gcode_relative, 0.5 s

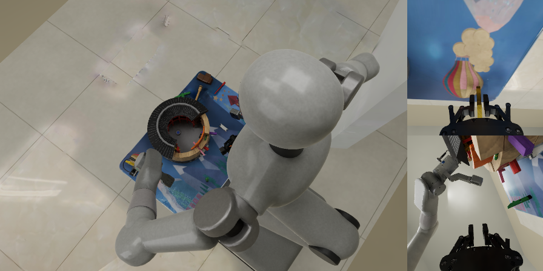R 167 -28 162, 32 94 -12, -35 0 -94, 16. L 432 230 37, 39 9 -92, -22 98 0, 15. Camera 14 285 1431, 19 -23 -95, -78 -63 0

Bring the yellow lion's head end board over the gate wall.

T1 G91 G1 X0.0 Y0.0 Z0.0 A0.0 B0.0 C0.0 S15.8
T2 G91 G1 X3.1 Y0.7 Z-7.2 A0.0 B0.0 C0.0 S13.6
